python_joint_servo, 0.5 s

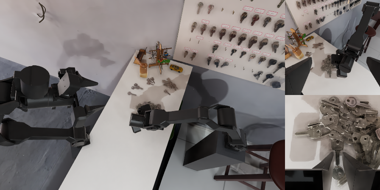R joints 11 123 88 -43 23 59, 115 50 18, 41 15 -90, 37 -93 2, 14. L joints -5 49 94 -75 -5 -4, 66 213 403, 33 -80 -51, -92 -38 1, 86. Camera -178 49 883, 46 3 -89, 3 -100 -2
right.servo_j([0.186, 2.146, 1.534, -0.748, 0.401, 1.035])
right.gripper.move(0.014)
left.servo_j([-0.087, 0.858, 1.637, -1.316, -0.092, -0.064])
left.gripper.move(0.086)

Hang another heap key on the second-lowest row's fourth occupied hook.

right.servo_j([0.186, 2.152, 1.524, -0.732, 0.402, 1.036])
right.gripper.move(0.015)
